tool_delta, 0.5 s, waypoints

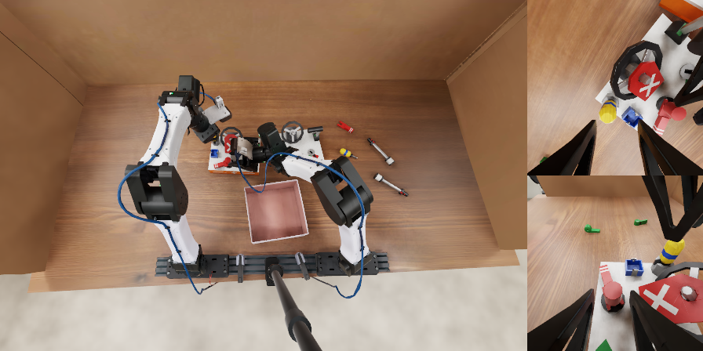R -108 807 325, -90 43 4, 5 0 100, 39. L -176 760 405, 20 96 17, 60 2 -80, 44. Camera 899, 0 95 31, 100 0 0

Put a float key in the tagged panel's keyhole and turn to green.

R503501499500501500501 L489488508503496496501
